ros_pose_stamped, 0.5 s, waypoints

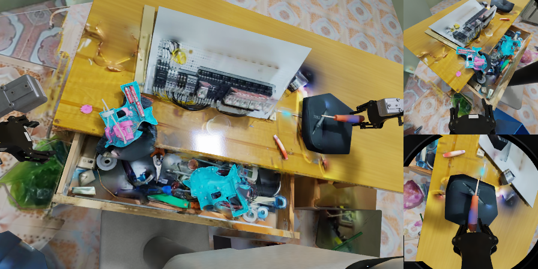R 404 -567 213, 11 25 -96, 99 5 13, 31. L 323 337 201, 25 -45 -86, -88 -48 -1, 68. Camera 149 174 811, 29 -31 -91, -7 -95 30
right_pose: {position: {x: 0.4038, y: -0.5666, z: 0.2132}, orientation: {x: -0.675, y: -0.724, z: -0.132, w: 0.045}}
right_gripper: {position: 0.0312}
left_pose: {position: {x: 0.3235, y: 0.3365, z: 0.2011}, orientation: {x: 0.827, y: -0.494, z: 0.231, w: 0.135}}
left_gripper: {position: 0.0683}

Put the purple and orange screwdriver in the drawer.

right_pose: {position: {x: 0.3433, y: -0.4927, z: 0.2019}, orientation: {x: -0.832, y: -0.520, z: -0.147, w: 0.121}}
right_gripper: {position: 0.0000}
left_pose: {position: {x: 0.3233, y: 0.3366, z: 0.2008}, orientation: {x: 0.827, y: -0.494, z: 0.231, w: 0.135}}
left_gripper: {position: 0.0693}
